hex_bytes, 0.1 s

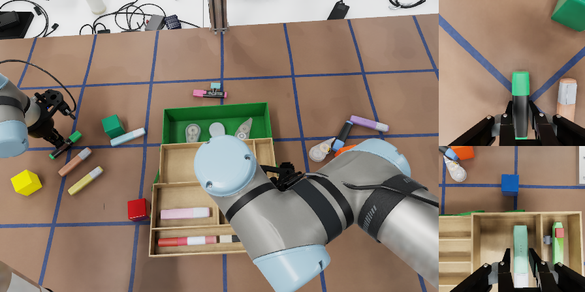R 43 632 129, 18 98 1, 4 0 -100, 30. L -529 778 368, 0 100 -1, 74 -1 -67, 25. Camera 793, -5 91 41, 100 5 0

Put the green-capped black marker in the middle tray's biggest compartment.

86F7C27617FF7FD810A6C84B88C76180780D7BBFFF
